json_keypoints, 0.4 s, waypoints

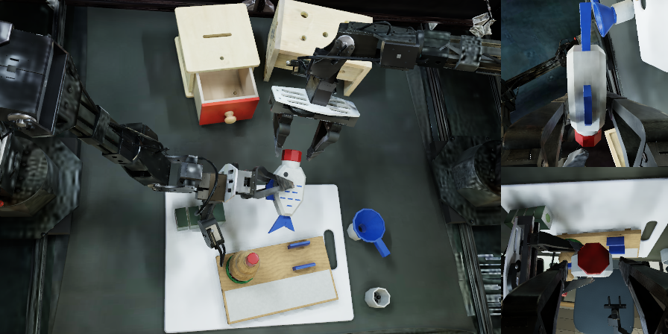R 15 -15 160, -48 18 -86, -11 -98 -15, 53. L -39 2 137, -11 -98 -13, 27 10 -96, 33. Camera -252 200 863, 32 -18 -93, -6 -98 17
{"right": {"points": [72.6, -36.7, 262.8, 19.1, 21.2, 165.1, 11.1, -50.8, 154.3]}, "left": {"points": [-25.3, 120.5, 152.9, -31.7, 5.0, 111.6, -46.0, -0.2, 162.1]}}

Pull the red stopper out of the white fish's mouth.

{"right": {"points": [73.0, -33.5, 253.8, 16.8, 5.9, 153.3, 12.3, -33.6, 148.3]}, "left": {"points": [-25.3, 120.5, 153.0, -33.5, 4.4, 117.3, -44.5, 0.4, 156.2]}}
